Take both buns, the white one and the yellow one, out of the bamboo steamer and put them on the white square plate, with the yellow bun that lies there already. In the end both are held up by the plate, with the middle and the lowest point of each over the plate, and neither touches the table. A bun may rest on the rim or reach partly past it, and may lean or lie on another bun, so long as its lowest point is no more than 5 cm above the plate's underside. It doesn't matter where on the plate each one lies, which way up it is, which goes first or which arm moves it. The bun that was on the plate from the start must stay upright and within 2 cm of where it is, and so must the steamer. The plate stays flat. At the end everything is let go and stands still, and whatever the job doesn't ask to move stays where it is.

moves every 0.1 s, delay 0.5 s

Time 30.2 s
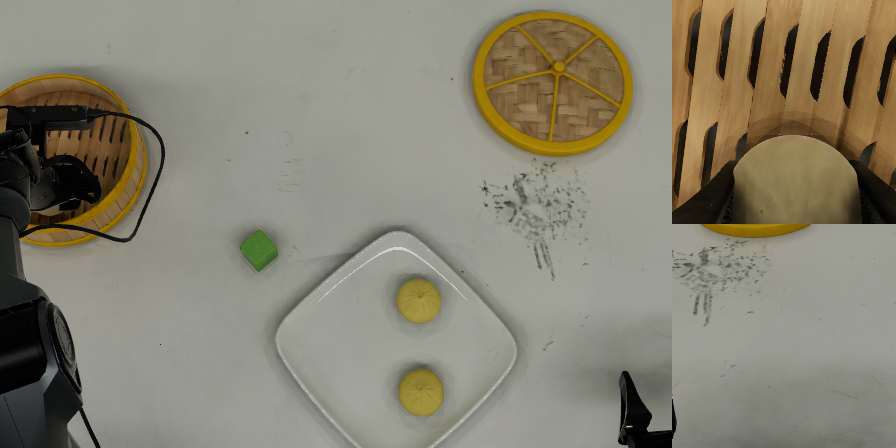C569 R594729294493543590600502507100 L410746351490597523599508507042

L505474512507500502500
L503478512507500502500
L503478513507500502500
L503478513507500502500
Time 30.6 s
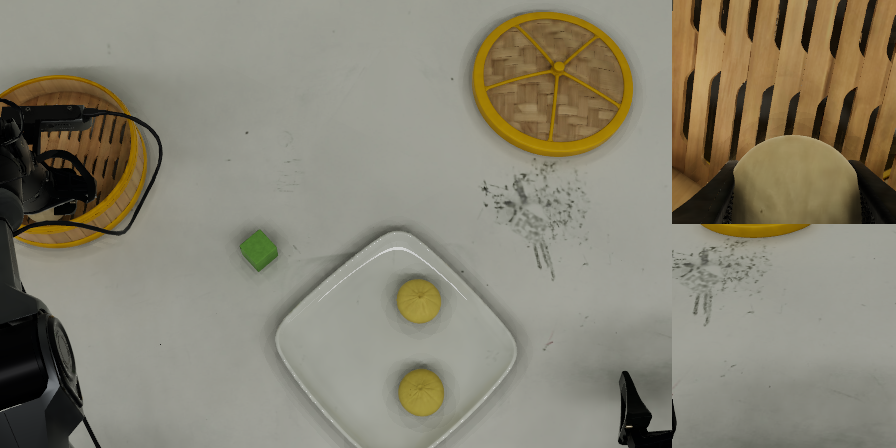C569 R594729294493543590600502507100 L413736347492598518599507507042

L503482511506501502500
L501488507504501501500
L500494504
L500498502
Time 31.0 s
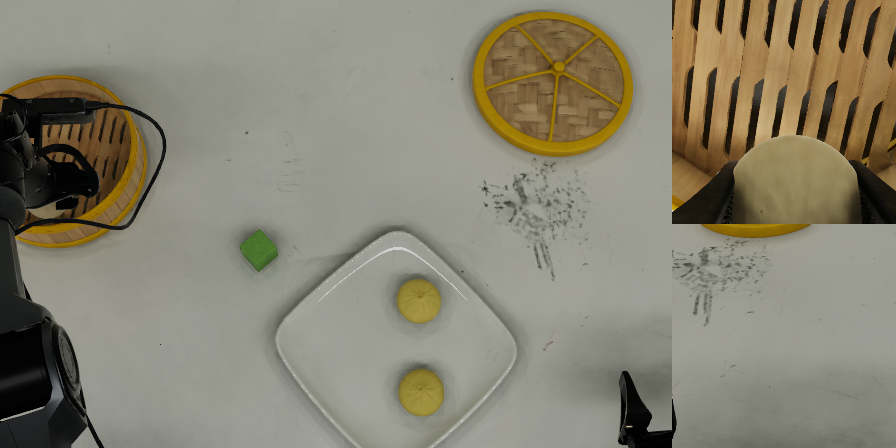C569 R594729294493543590600502507100 L414735347491598518599508508042

hold
hold
hold
L516500495500504500500
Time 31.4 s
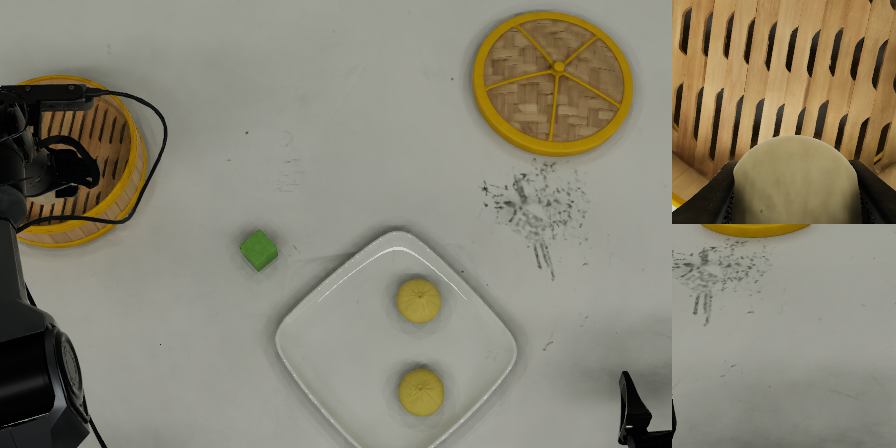C569 R594729294493543590600502507100 L415730350490597523599509508042

L533500489500508500500
L554501481500514500500
L566503476500517500500
L571503474500518500500
L572502474500518500500
L572502474500518500500
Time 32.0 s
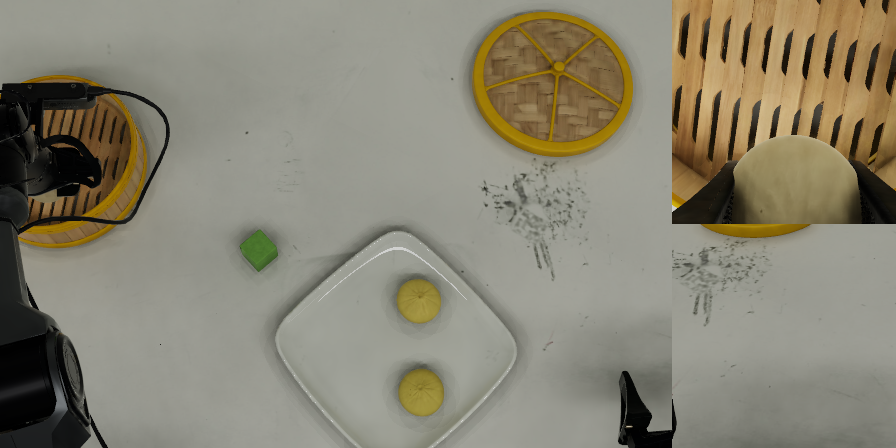C569 R594729294493543590600502507100 L419729349490597524600509504042

L572503473500518500500
L571503473500518500500
L571503473499517500500
L571503473499517500500
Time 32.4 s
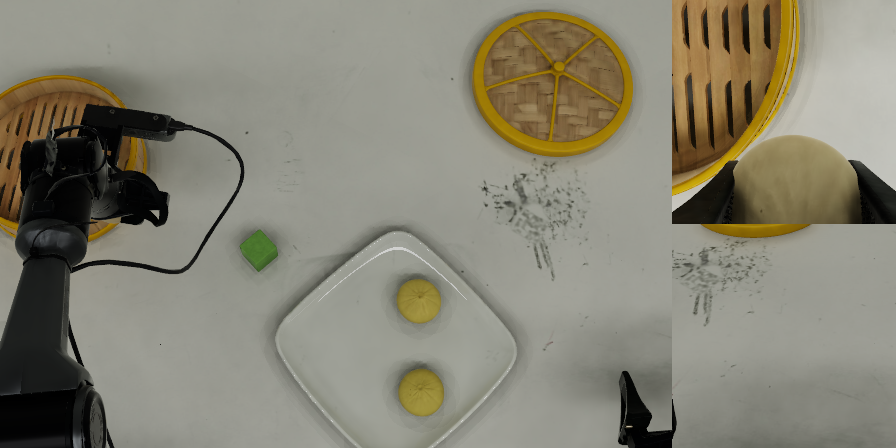C569 R594729294493543590600502507100 L442728341496597526598509483042

L571504472499517501500
L569511471499517501500
L567518472499517501500
L557534477499517501500
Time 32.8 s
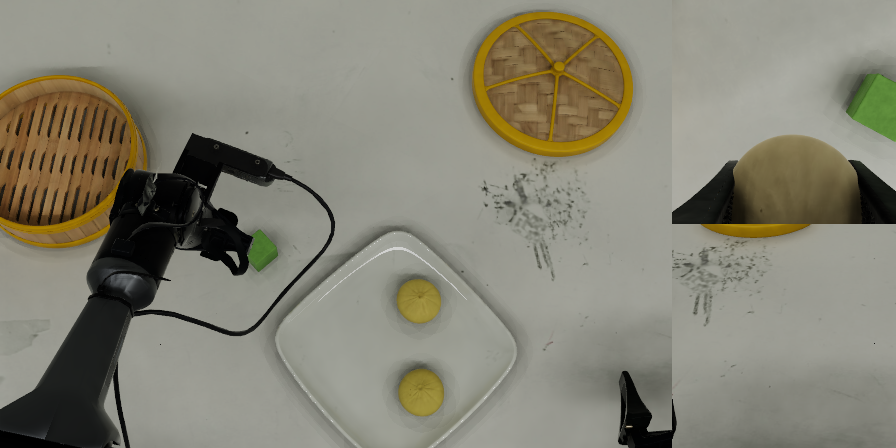C569 R594729294493543590600502507100 L468727333502596527592509461042

L549547483499516501500
L532550489499512501500
L519548492499508501500
L509539495499504501500
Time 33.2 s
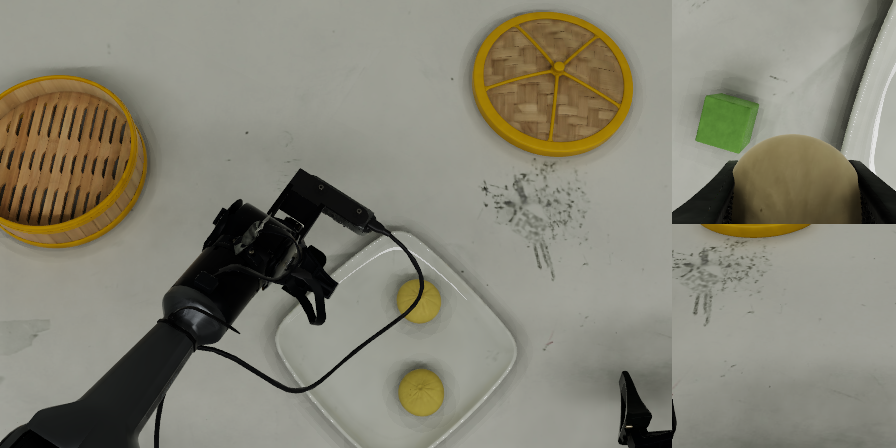C569 R594729294493543590600502507100 L492728323508596526581509442042

L504531496
L501524497
L500520497
L499515497
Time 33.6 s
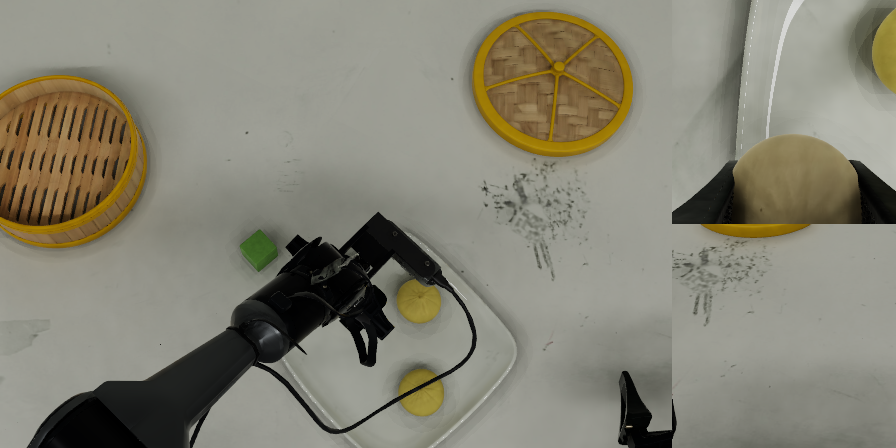C569 R594729294493543590600502507100 L505742319512596524571509430042

L498512497
L497510497
L497509497
L497509496
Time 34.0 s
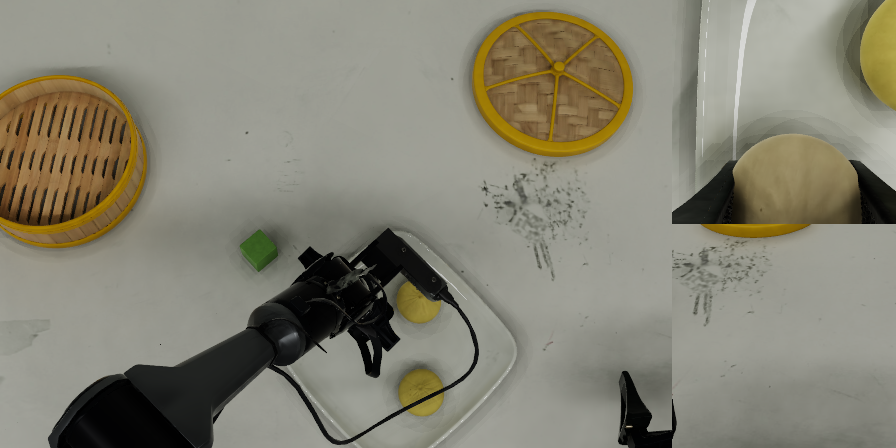C569 R594729294493543590600502507100 L507748319513596524570509429042

L497509496
L497507497
L498504499
hold
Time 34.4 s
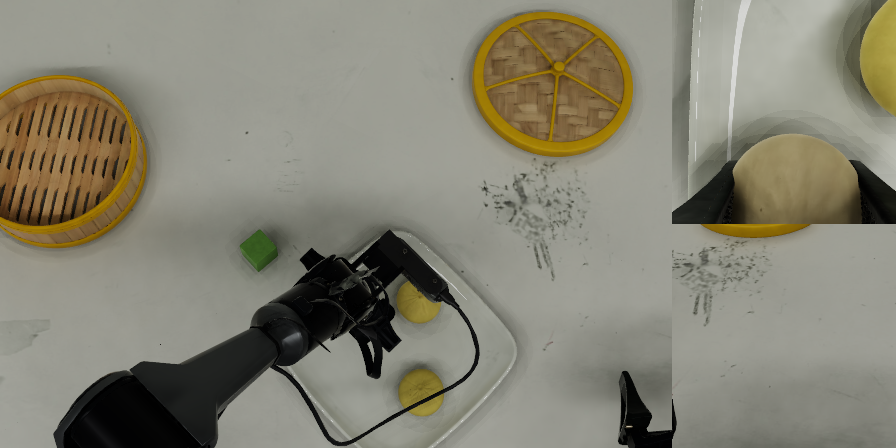C569 R594729294493543590600502507100 L507749319513596524570509429042

hold
hold
L500501500500500500527
L500501500500500500527
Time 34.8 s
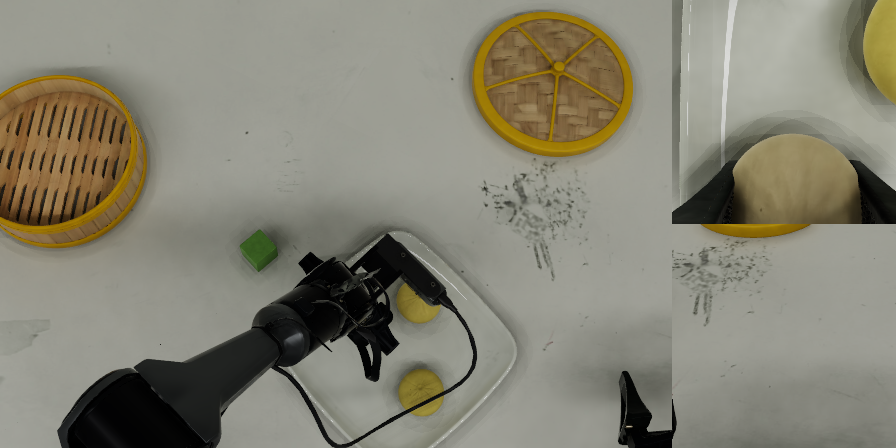C569 R594729294493543590600502507100 L507751318511597523570509429042

L500501500500500500515
hold
L498501499
L498501499
hold
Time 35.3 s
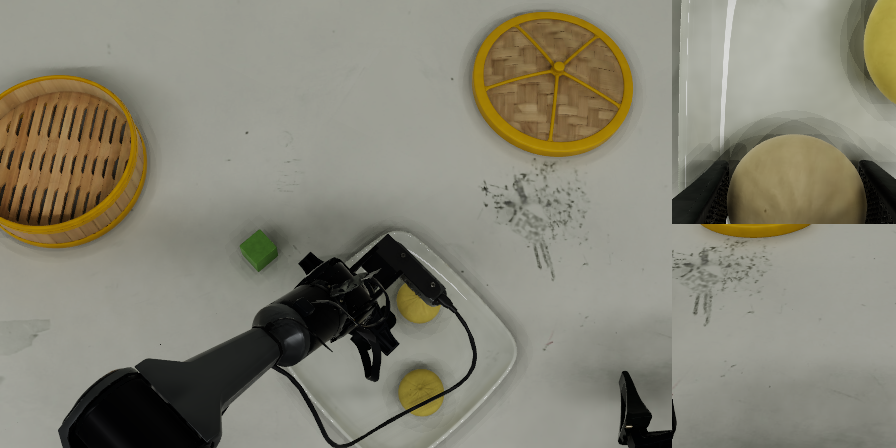C569 R594729294493543590600502507100 L507751318512596524569509429067

L497490497
L495478495
L491460490
L489445487
L486437482
L485433479
L485441477
L486450477
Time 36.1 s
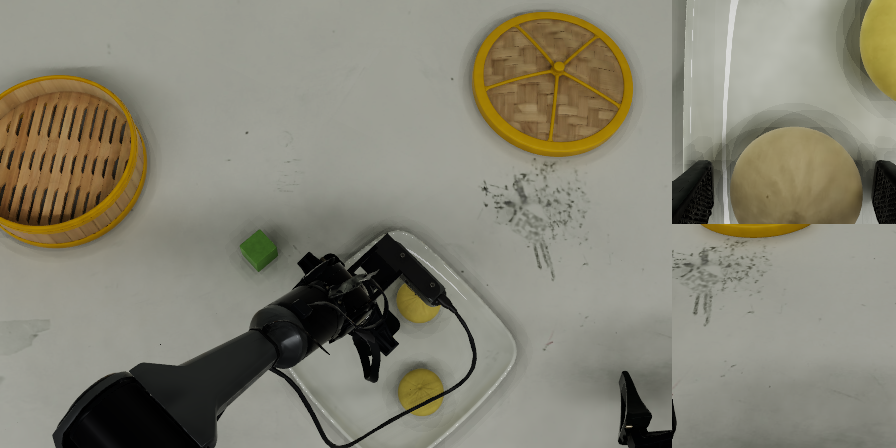C569 R594729294493543590600502507100 L505747317511597523570510429068

L492467484
L498480492
L502488496
L504490498
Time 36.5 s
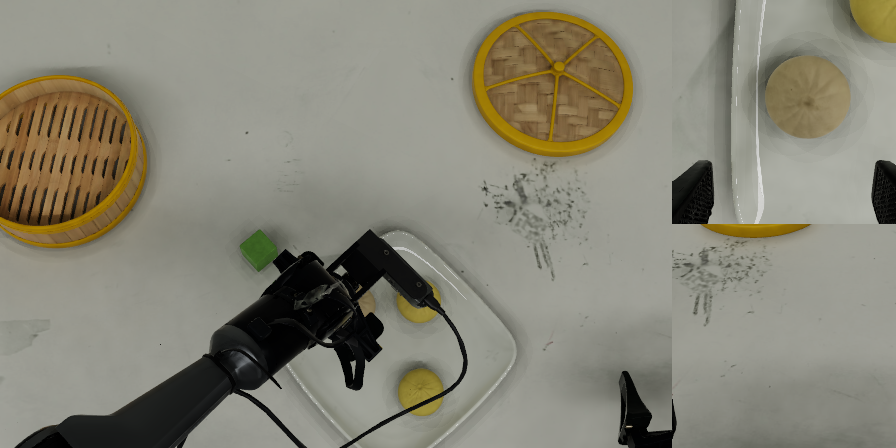C569 R594729294493543590600502507100 L498726310510597524570510429068

L504490499
L504491499
L504492499
L503495499
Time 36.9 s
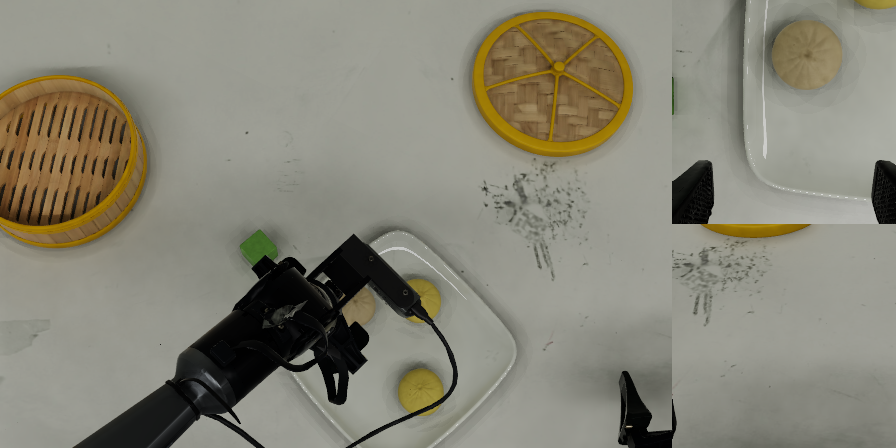C569 R594729294493543590600502507100 L496722307509597523570510429068

L501498499
hold
hold
hold
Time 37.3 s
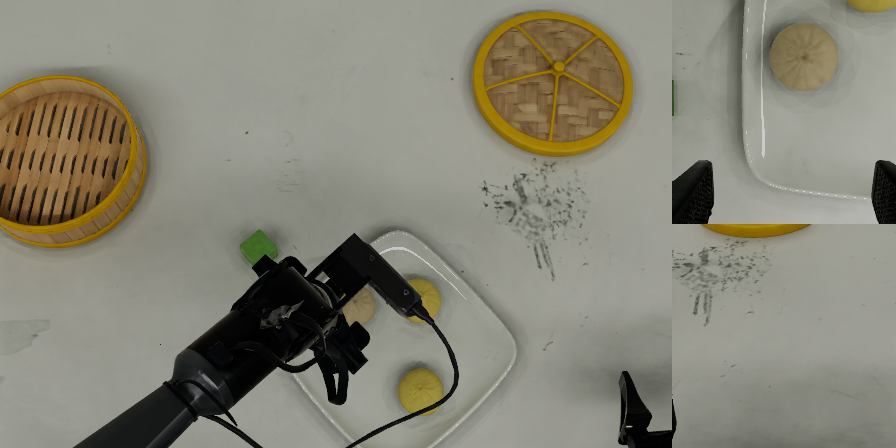C569 R594729294493543590600502507100 L497720307511597524570510429068

hold
hold
hold
hold
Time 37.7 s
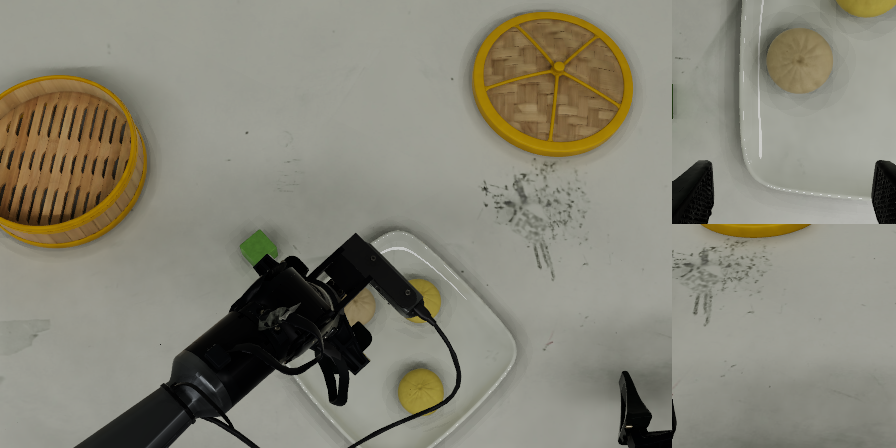C569 R594729294493543590600502507100 L497719307511596524570509429068

hold
hold
hold
hold
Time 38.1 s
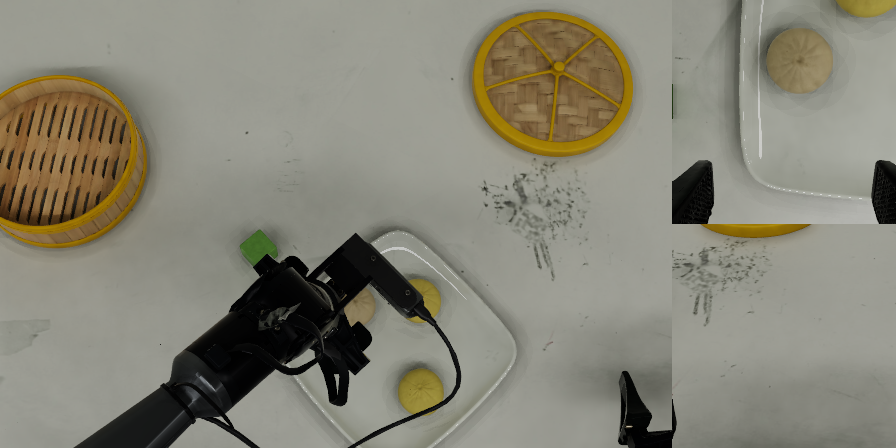C569 R594729294493543590600502507100 L497719307511596524570509429068

hold
hold
hold
hold
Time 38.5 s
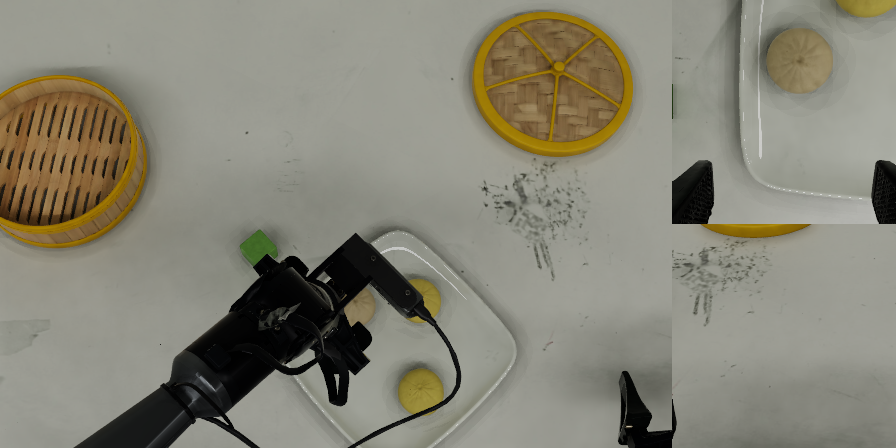C569 R594729294493543590600502507100 L497719307511596524570509429068

done
